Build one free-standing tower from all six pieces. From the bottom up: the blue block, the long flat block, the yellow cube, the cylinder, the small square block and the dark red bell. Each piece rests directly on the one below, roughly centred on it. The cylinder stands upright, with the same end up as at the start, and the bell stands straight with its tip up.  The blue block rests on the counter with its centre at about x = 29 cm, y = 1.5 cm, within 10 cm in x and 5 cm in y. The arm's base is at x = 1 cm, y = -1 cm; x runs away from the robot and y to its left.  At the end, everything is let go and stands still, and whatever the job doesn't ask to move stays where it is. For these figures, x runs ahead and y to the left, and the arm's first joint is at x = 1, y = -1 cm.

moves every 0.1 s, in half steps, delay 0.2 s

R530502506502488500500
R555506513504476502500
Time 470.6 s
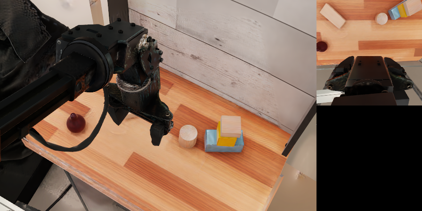C560 R495627315505600492415508552056

R555506511502482502500
R559514511503484504500
R565520514503476504500
R557522511503484504500
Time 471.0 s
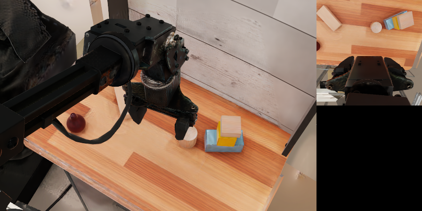C560 R504627317505600493407507535056

R555526511503484504500
R555524515505482505500
R553524515505484505500
R531520508503492504500
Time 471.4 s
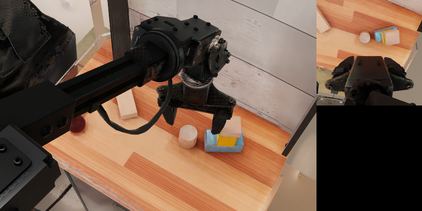C560 R516630319503600496402504521056

R523520507504494502500
R521522509504490502500
R521522509504492502500
R517520508504494502500
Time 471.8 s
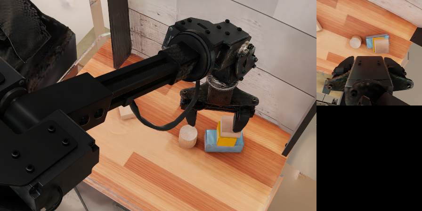C560 R522633320502600497401503513056

R515518506504494502500
R511516505502494502500
R511514507502496502500
R511516507504496502500
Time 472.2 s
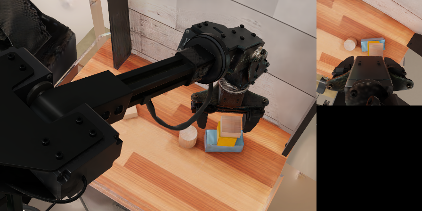C560 R525635321501600497400502508056

R511516505504496502500
R506514503
R503508504
R499506506
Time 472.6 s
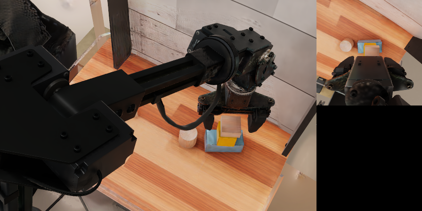C560 R527636321501600497400501505056

R498506504
R498506504
R500508504
R498506504
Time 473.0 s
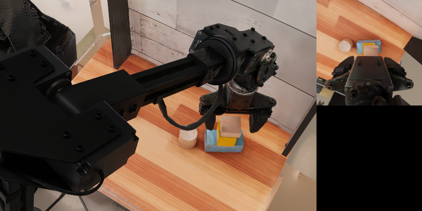C560 R528636322501600498400501505056

R498504502
hold
hold
hold
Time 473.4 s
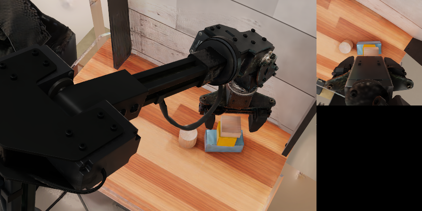C560 R528637322500600499400500505056

hold
R500520500
R500542500
R498538498
R495528495
R498510498498500500464
R500504498498498500464
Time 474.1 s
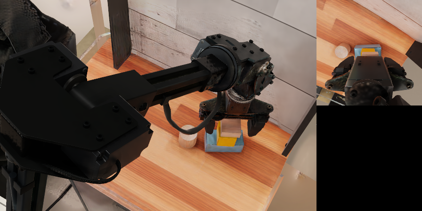C560 R528643323501600500400501505056

R498502500500500502477
R498500498500500500492
R498502498498500500492
R498502498498500500492
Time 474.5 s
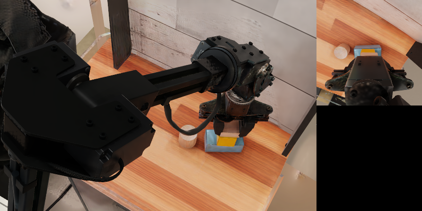C560 R528643323501600500400501505028

R498478498
R498458498
R476462481
R456470464
R443478455
R467486474
R468506480
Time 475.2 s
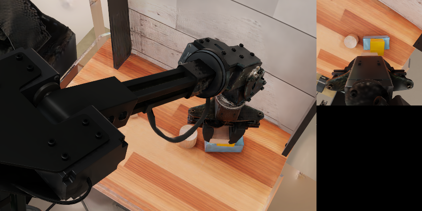C560 R521639316498600498400499505028

R461526473
R454532466
R470518480
R483522490
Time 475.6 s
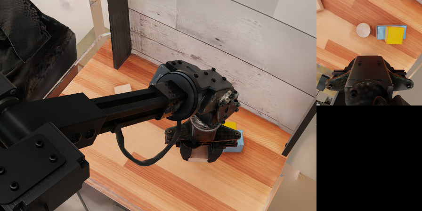C560 R513644310499600498400499504028

R492528497
R491532495
R493528495
R492522497
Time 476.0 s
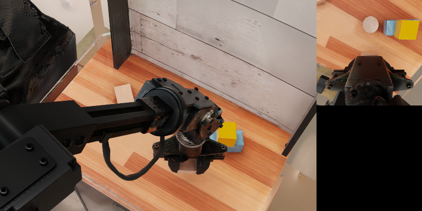C560 R512648309501600500400501504028

R494518499
R494516499
R494514499
R494514499
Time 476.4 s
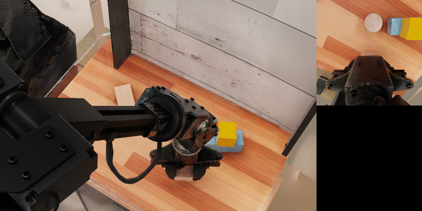C560 R511652308501600500400501503028

R496516500
R496510500
R498504500
hold
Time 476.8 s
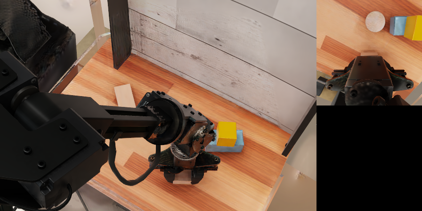C560 R510654308501600499400501503028

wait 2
R498508502
R498516502
R498514500
R496510500
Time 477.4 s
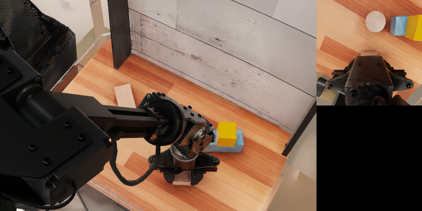C560 R510656308501600500400501504028

R498504502502502502515
R500502502502502502515
R500500500500500500511
hold
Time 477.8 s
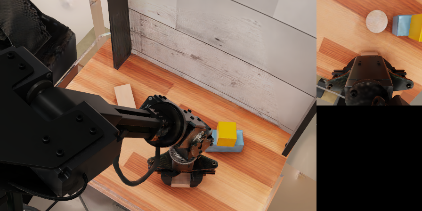C560 R510657308500600500400500506041

hold
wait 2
R502476500500498498509
R502456500500500500509
R513424512500500500506
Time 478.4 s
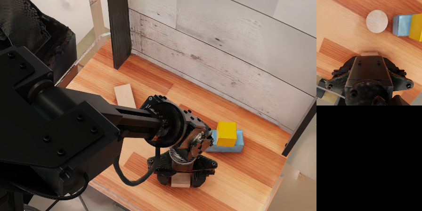C560 R509657308500600500400500506046

R526404519
R546420536
R552448539
R548468532
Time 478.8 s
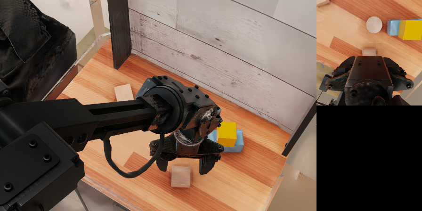C560 R512642312499600500400499505052

R532484516
R529498514
R529506514
R527510511496502501500
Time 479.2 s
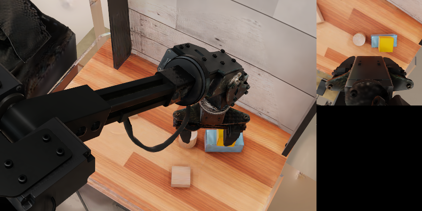C560 R520638318500600502400500506052

R521508507
R519506506
R516504504
R514504504
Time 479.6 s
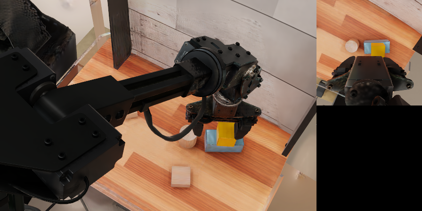C560 R523639321500600501400500506052

R514504504
R514504504
R512504500
R508500497
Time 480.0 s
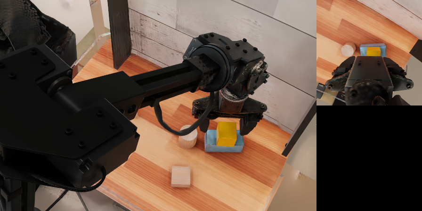C560 R526640323500600501400500507052

R503500494
R501500494
R502498496
R501498494
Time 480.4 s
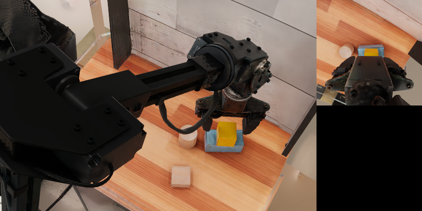C560 R527641323500600501400500507052

hold
hold
hold
hold
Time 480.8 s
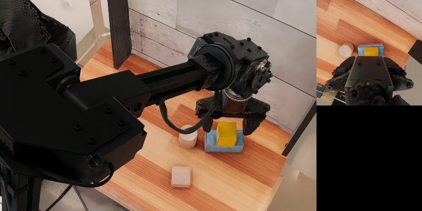C560 R527641323500600500400500507052

R500514500
R502528500
R500542500
R500546500
R498538500
R498528498
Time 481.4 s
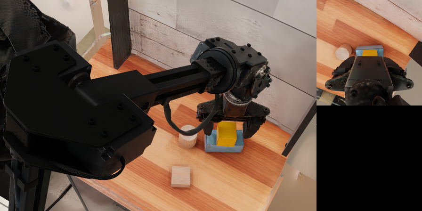C560 R527646323500600500400500507052

R498516500502500498467
R500508500502500498467
R498504500500500500479
R500502502500500500492
